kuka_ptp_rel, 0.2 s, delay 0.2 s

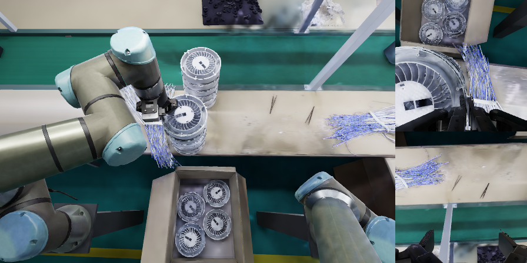R joints 44 -127 112 -95 -71 -40, 368 -526 513, 45 1 -89, 4 100 3, 88. L joints 32 -89 111 -113 -90 -63, 363 132 280, 0 1 -100, -10 99 1, 5. Camera 77 -3 867, 36 2 -93, 1 -100 -1

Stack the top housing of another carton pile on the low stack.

L: PTP_REL {A1 0.02, A2 0.18, A3 0.16, A4 -0.37, A5 0.00, A6 0.02}
L: GRIP(0.0)
